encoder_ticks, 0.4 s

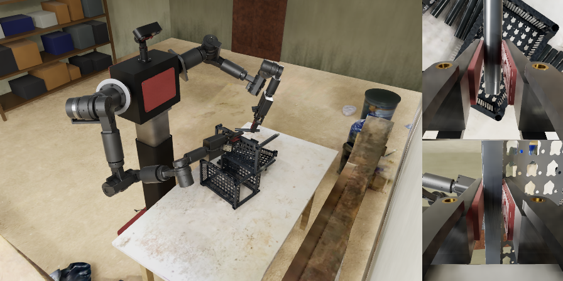R joints -77 92 113 -106 86 79 29, 481 3 345, 18 98 -12, -2 -12 -99, 15. L joints 26 64 -63 -82 -81 119 81, 412 283 210, -27 -12 -96, -54 84 5, 17. Camera 1064 -1096 1165, -46 68 -56, 83 56 0
1175,3100,3338,840,3030,2944,2378,15,2343,2775,1333,1118,1129,3397,2965,17

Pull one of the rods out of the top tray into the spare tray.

1175,3099,3340,841,3031,2945,2377,0,2455,2769,1384,1153,1232,3308,3371,11
